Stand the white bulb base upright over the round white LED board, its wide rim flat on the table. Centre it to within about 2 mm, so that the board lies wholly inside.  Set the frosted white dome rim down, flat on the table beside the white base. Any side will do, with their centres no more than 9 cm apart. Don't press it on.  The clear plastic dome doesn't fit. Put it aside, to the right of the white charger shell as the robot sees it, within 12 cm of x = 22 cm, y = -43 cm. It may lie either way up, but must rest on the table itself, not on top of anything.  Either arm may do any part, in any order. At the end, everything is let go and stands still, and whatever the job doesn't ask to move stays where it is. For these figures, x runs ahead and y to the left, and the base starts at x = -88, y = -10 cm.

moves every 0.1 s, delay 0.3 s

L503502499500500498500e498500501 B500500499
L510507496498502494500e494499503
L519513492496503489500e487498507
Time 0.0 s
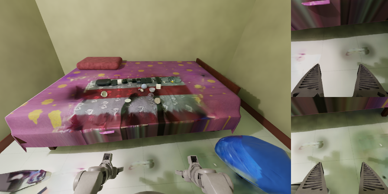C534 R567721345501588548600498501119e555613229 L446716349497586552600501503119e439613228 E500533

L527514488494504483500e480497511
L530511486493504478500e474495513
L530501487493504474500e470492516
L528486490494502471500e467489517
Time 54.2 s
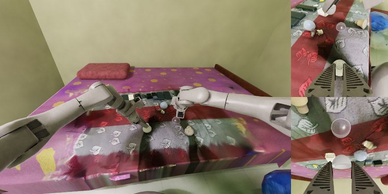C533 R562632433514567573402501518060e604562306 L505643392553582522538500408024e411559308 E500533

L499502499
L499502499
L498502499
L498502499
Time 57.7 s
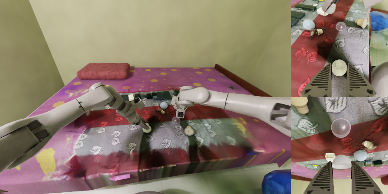C533 R562632433514568572402499519060e605562306 L505644391553582522538500408048e410559308 E500533

R493498494496503515500 L496484499500500500508
R495500494496503513500 L497483499500500500507
R496501495496503512500 L497484499
R494501494496503513500 L498484499499499498506
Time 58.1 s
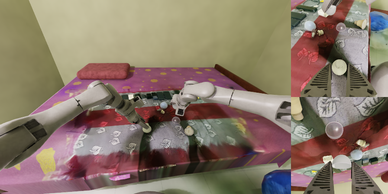C533 R558630431504573568404484522060e607561305 L503640391553582522538500408053e409557307 E500533

R495501493496503514500 L498484499498499497505
R497502494497503511500 L498487499
R496502494496503513500 L499487501499499496505
R492501493494504517500 L501486502498498494505
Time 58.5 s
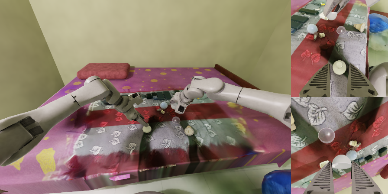C533 R555629429492576564410467528060e610560303 L502635391554581521539498408060e408556307 E500533

R495500492494505518500 L504491502496498492505
R495501492494505517500 L506493503495497490500
R495502491494504517500 L508493503496497489505
R494501492494504518500 L509494502496497489500
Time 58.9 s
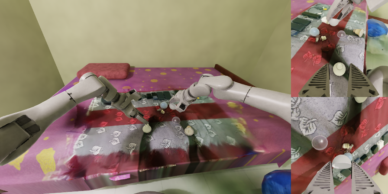C533 R552628426478577560421450535060e612560301 L502630392559578521541493409064e406555306 E500533

R494502492494505518500 L509495502495498489500
R494502492494505518500 L508495503495498489500
R494502491494504518500 L508493504496497489505
R495502491494504518500 L509493503495497489505
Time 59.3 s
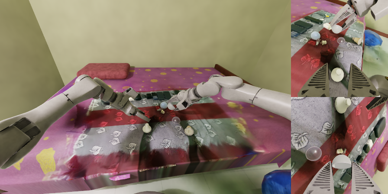C533 R548627423461574555438435544060e615561298 L505627394570569519543481411068e406558305 E500533

R494502491494505518500 L509494503495497489505
R494502491494505517500 L508493504496497489500
R494502491494504517500 L508494503496497489500
R494502492494504518500 L509494503495497489500
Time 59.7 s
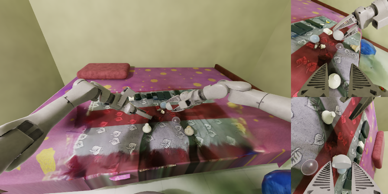C533 R543626420445565552460425552060e616564295 L508623396578559518543470415072e407561304 E500533

R493502492494505518500 L509493503495498489505
R492502491494505518500 L509493504496498489505
R495504494496503510500 L506495503498498493500
R496504494497502509500 L505495502498498494500
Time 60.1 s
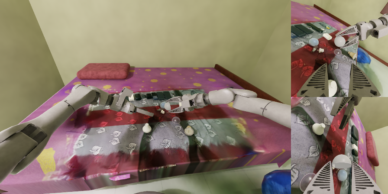C533 R540624417433554551483422560060e616567292 L510621398586548518541458419074e409564304 E500533

R493499495496503513500 L506494503497498493500
R495503494496503512500 L505495502497498493500
R495503494496502510500 L506494502497499493506
R495502495496502510500 L505495502497499493506
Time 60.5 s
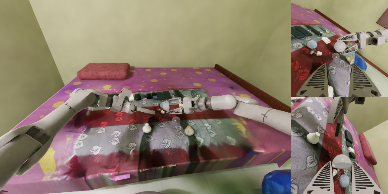C533 R537623414426544552500424565060e615570290 L512619399589541520539451422076e411566304 E500533

R495502495497503510500 L505494503498498494500
R496504495497502508500 L505493503499498495500
R496503495497502507500 L504497502499499496500
R496502496497502507500 L503497502499499496500
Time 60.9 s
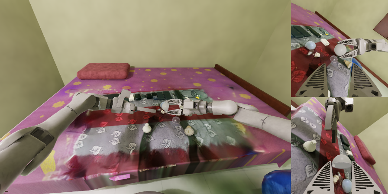C533 R535622413423536552511427567060e614573288 L513618400592534520537446424081e412567304 E500533

R496502496497502508500 L504495501498499495500
R497503496498502507500 L504495501498499496500
R497503497498501506500 L503496501499499496500
R497502497498501505500 L503497501499499497500
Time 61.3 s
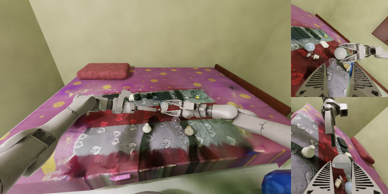C533 R533622411420529553521432570060e613576287 L514617401593529521535442426081e413568304 E500533

R497503497498501504500 L502498501499500497500
R497503497498501504500 L502497501
R498502498499501504500 L502496501
R498502497499501504500 L502495501500500498500
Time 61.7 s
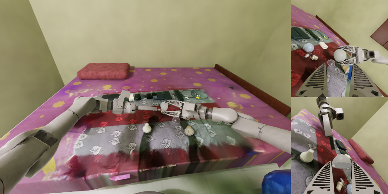C533 R532622411419525553527435571060e612578286 L515616401594526522533439428081e414569304 E500533

R498502498498502504500 L502495501
R498502498498502504500 L502495502500499498500
R499503498498501504500 L502495502
R499503498498501504500 L502497501500499498500
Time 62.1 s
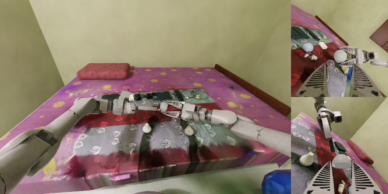C533 R531621410418521554532438571060e611580285 L515616401594525521532438428081e415569305 E500533

R498503498499501503500 L502497500
R498503497499501503500 L502498500499500498500
R499502498499501504500 L502497501e501496503
R499503498498501504500 L502496502500500498500
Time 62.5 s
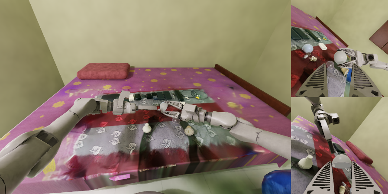C533 R530621409418518555535440572060e610581285 L515615402595523523532438429081e415570304 E500533

R499504498 L500495503
R499504498 L500496502
R500503499 L501497501
R500503499 L501497501
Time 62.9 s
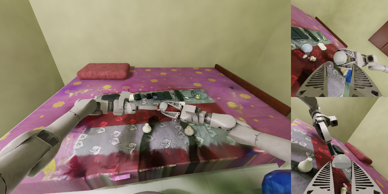C533 R530621409418514555539443573060e609582284 L516615402595522522531436429081e415569305 E500533

R500503499 L501496501
R500503499 L501496500
R500503499 L501496500
R500503499 L501497501
R500502499 L500498501
L501497501
L501497500
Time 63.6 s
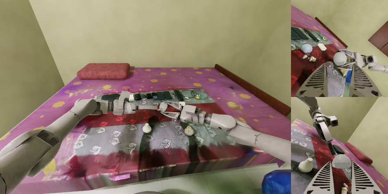C533 R530621409418515555539443573060e609583284 L516615402595522522531437429081e415569305 E500533

L501497500
L501497500
L501497500
L501497501
L500498501
L500498501
L501498500
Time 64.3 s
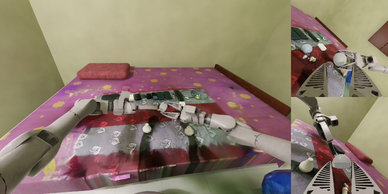C533 R530621409418515555539444573060e609583284 L516615402595521522531436429081e415569305 E500533

L501498500
L501498500
L500498500
L500498501
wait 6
L505500501
L509501502
L512502503
L513503504
L514503505
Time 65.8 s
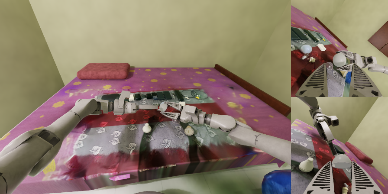C533 R530621409418515555539444573060e609583284 L518614402595521522530436429081e417569306 E500533

L512502505
L512502504
L513503504
L514504505
